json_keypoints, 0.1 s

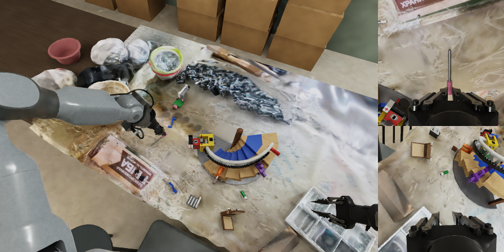R 470 -343 170, 11 54 -84, 86 37 35, 28. L 542 282 69, 27 -22 -94, 41 91 -10, 10. Camera 135 -39 949, 47 23 -85, 44 -90 0
{"right": {"points": [456.4, -407.1, 270.1, 449.6, -351.6, 161.3, 490.7, -334.1, 178.1]}, "left": {"points": [509.6, 308.7, 181.6, 547.7, 295.6, 67.6, 535.5, 268.2, 70.6]}}

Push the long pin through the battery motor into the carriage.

{"right": {"points": [456.6, -407.1, 270.3, 449.5, -351.7, 161.4, 491.2, -334.0, 178.4]}, "left": {"points": [542.8, 291.2, 187.2, 583.5, 270.1, 75.8, 578.9, 251.0, 79.6]}}
